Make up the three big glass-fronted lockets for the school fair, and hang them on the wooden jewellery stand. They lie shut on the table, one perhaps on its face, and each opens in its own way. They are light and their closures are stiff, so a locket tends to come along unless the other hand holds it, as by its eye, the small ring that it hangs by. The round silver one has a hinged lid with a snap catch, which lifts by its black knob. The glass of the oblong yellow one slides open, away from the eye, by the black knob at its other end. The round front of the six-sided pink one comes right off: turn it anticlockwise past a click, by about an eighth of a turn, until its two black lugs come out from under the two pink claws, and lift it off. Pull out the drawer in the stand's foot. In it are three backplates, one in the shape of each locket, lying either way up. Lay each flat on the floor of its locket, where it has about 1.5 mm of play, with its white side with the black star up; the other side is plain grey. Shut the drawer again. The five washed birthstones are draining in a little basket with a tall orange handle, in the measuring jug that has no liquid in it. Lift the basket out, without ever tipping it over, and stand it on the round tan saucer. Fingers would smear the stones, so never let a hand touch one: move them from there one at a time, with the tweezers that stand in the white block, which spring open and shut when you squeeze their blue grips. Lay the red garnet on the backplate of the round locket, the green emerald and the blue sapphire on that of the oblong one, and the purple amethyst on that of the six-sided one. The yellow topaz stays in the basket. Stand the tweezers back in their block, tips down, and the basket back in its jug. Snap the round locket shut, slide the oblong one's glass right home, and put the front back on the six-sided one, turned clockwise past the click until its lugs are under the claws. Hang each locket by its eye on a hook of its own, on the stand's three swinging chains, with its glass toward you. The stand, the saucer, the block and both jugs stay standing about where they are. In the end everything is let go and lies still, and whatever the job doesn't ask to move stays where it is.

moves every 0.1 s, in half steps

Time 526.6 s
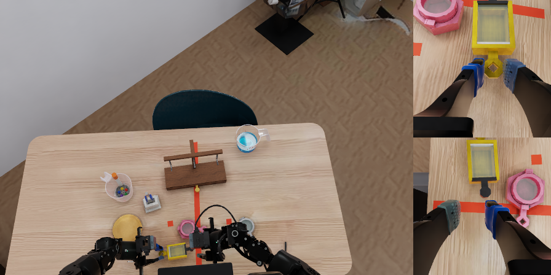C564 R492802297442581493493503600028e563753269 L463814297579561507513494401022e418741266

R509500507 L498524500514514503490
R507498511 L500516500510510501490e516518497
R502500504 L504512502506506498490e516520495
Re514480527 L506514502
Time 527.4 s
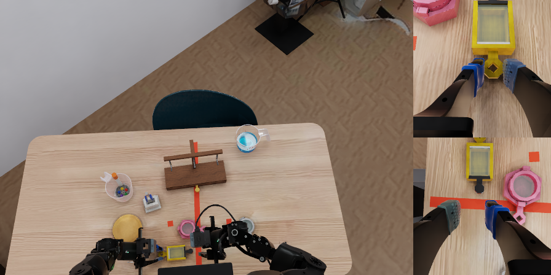C564 R493802299443582494492501600028e566749274 L462821298579561507508501400022e424746268

R498500496e508486519 L506506497
Re506486519 L502504496
L500504496
L500504496
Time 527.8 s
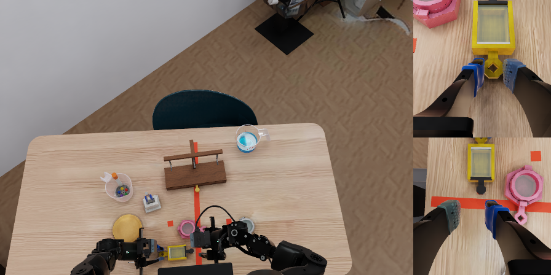C564 R493802299443582494492502600028e566748276 L463821298580560507509501400022e424746268

L502504496
L502504496
L500504496
L498504498
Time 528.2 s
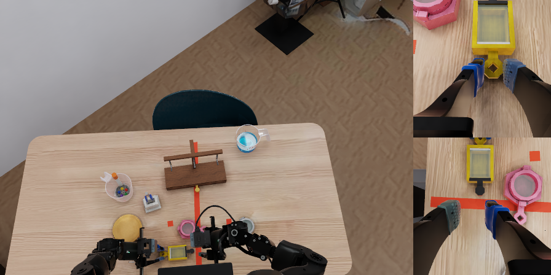C564 R493802299443582494493502600028e567747276 L463821298580560507508501400022e425746268

hold
hold
hold
R486522499
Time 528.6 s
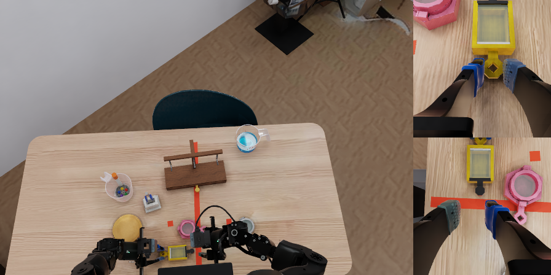C564 R493802299443582494493502600028e566748276 L463821298580560507508501400022e425747269

R474538496
R468542493
R473526490
R481524490
